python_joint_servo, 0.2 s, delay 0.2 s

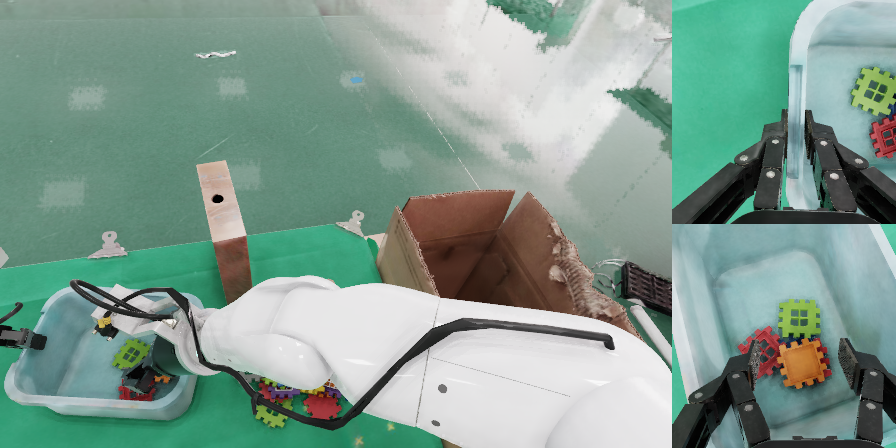R joints 84 -80 -84 65 -123 -39 91, 519 122 109, 37 51 -78, 84 -55 4, 64. L joints -94 63 65 -32 103 64 -75, 566 282 108, 28 -14 -95, -26 -96 7, 13. Camera 222 -55 745, 60 -22 -77, -23 -97 10
right.servo_j([1.468, -1.395, -1.473, 1.131, -2.139, -0.679, 1.587])
right.gripper.move(0.064)
left.servo_j([-1.632, 1.095, 1.134, -0.563, 1.791, 1.116, -1.304])
left.gripper.move(0.013)

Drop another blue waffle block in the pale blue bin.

right.servo_j([1.644, -1.343, -1.402, 1.435, -2.146, -1.130, 2.004])
right.gripper.move(0.065)
left.gripper.move(0.003)
